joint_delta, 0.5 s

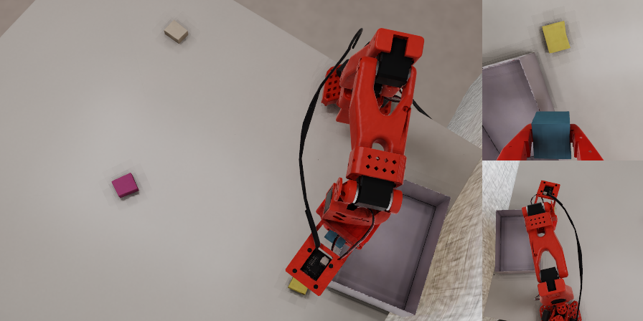R joints -29 10 -2 83 65, 183 108 87, 6 -2 -100, 2 -100 2, 24. Camera 358 96 766, -23 -20 -95, -66 75 0

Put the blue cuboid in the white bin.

R344687313472377489
